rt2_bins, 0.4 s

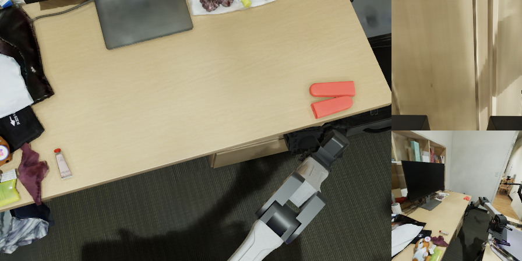R 483 -323 -190, 78 7 -62, -62 -2 -78, 16. Camera 144 -25 999, 28 -2 -96, -7 -100 0

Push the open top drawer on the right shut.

0 84 127 134 131 130 130 25
